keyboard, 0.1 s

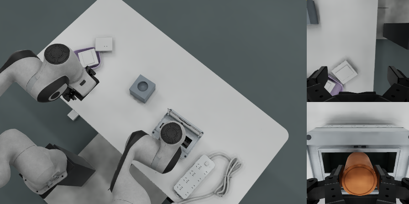R 95 1267 226, 11 98 15, -80 0 60, 43. L -272 1108 379, -1 100 2, -65 1 -76, 85. Camera 1424, 0 96 28, 100 0 0

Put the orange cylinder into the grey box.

R> d1 f2 w1 k1 j1 x39
